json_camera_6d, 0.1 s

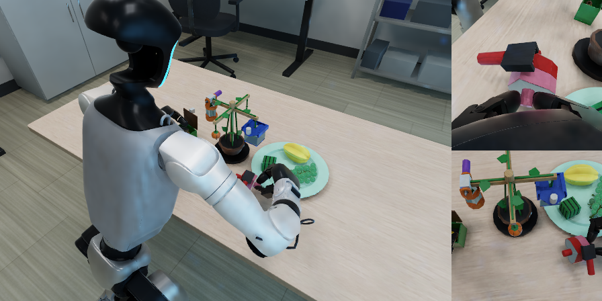R 96 101 829, -74 26 63, 27 -74 62, 12, tips -32 76 131, -33 95 124, -59 42 53. L -142 -81 1009, 84 34 42, -16 -58 80, 27, tips 25 66 118, 26 101 121, 54 44 49. Camera 694, 0 -73 -68
{"right": {"position": [0.096, 0.101, 0.829], "rotation": [-0.620, -0.625, -0.474, 0.269, -0.737, 0.621], "gripper": 0.012, "thumb": [-0.032, 0.076, 0.131], "index": [-0.033, 0.095, 0.124], "middle": [-0.059, 0.042, 0.053]}, "left": {"position": [-0.142, -0.081, 1.009], "rotation": [-0.519, 0.738, 0.431, -0.162, -0.580, 0.798], "gripper": 0.027, "thumb": [0.025, 0.066, 0.118], "index": [0.026, 0.101, 0.121], "middle": [0.054, 0.044, 0.049]}}

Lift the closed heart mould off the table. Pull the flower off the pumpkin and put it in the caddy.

{"right": {"position": [0.096, 0.101, 0.829], "rotation": [-0.620, -0.626, -0.473, 0.268, -0.736, 0.621], "gripper": 0.000, "thumb": [-0.032, 0.076, 0.131], "index": [-0.033, 0.095, 0.124], "middle": [-0.059, 0.042, 0.053]}, "left": {"position": [-0.146, -0.106, 0.982], "rotation": [-0.491, 0.734, 0.468, -0.110, -0.586, 0.803], "gripper": 0.044, "thumb": [0.025, 0.065, 0.119], "index": [0.026, 0.102, 0.121], "middle": [0.054, 0.044, 0.049]}}
